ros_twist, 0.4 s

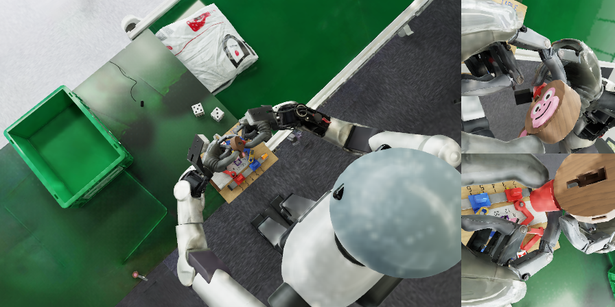R 381 -1 255, -39 92 -11, 89 34 -31, 20, tips 91 103 104, 39 137 133, 15 103 70, -4 109 76, -20 105 68. L 386 26 284, -59 -77 26, -64 64 43, 52, tips 98 -98 97, 41 -158 135, 15 -102 70, -3 -112 70, -17 -107 70. Camera 246 168 1236, 14 -12 -98, -68 -73 -1

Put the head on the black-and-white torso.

right_twist: {linear: {x: 0.001, y: -0.002, z: 0.000}, angular: {x: 0.03, y: 0.26, z: 0.38}}
right_gripper: {position: 0.000}
right_thumb: {thumb_x: 0.000, thumb_y: 0.000, thumb_z: 0.000}
right_index: {index_x: 0.000, index_y: 0.000, index_z: 0.000}
right_middle: {middle_x: 0.000, middle_y: 0.000, middle_z: 0.000}
right_ring: {ring_x: 0.000, ring_y: 0.000, ring_z: 0.000}
right_little: {little_x: 0.000, little_y: 0.000, little_z: 0.000}
left_twist: {linear: {x: 0.005, y: -0.002, z: 0.002}, angular: {x: -0.05, y: -0.25, z: -0.39}}
left_gripper: {position: 0.004}
left_thumb: {thumb_x: 0.000, thumb_y: 0.000, thumb_z: 0.000}
left_index: {index_x: 0.000, index_y: 0.000, index_z: 0.000}
left_middle: {middle_x: 0.000, middle_y: 0.000, middle_z: 0.000}
left_ring: {ring_x: 0.000, ring_y: 0.000, ring_z: 0.000}
left_little: {little_x: 0.000, little_y: 0.000, little_z: 0.000}
